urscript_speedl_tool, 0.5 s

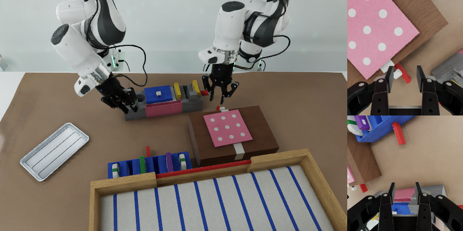R -158 700 559, 46 89 -9, -87 47 18, 40. L 171 715 621, -3 96 -26, -87 10 48, 40. Camera 860, 0 80 60, 100 0 0

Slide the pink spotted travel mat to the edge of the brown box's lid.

speedl(in_tool([-0.091, 0.082, -0.046, 0.42, -0.32, 0.45]), a=5) # right
rq_move(139) # right
speedl(in_tool([0.094, -0.016, 0.019, -0.14, -0.13, 0.66]), a=5) # left
rq_move(138) # left
